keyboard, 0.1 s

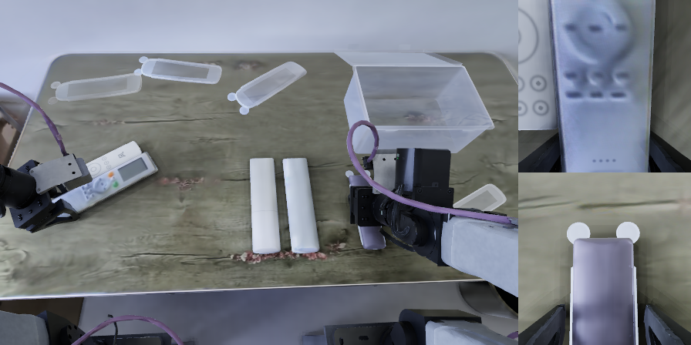R 228 543 234, -2 85 53, 100 0 4, 53. L -347 542 213, 24 96 13, 57 -3 -82, 52. Camera 557, 3 88 47, 100 -3 0

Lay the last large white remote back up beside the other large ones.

R> a1 r7 s1 j1 L> d1 r6 k1 q1 l1 x15
